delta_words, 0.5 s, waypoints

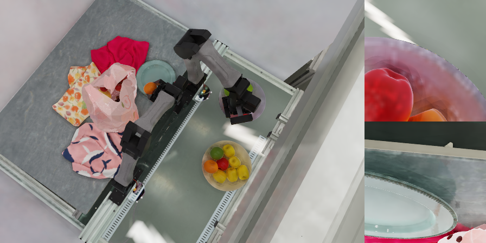R -157 975 354, -50 79 36, -49 9 -86, 60. L 257 990 289, 20 97 -11, -97 18 -17, 64. Camera 1053, 0 98 19, 100 0 0

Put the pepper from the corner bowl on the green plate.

R up 1 tipaway 0 close 7 L left 3 down 5 away 6 tipaway 1 cw 1 close 1
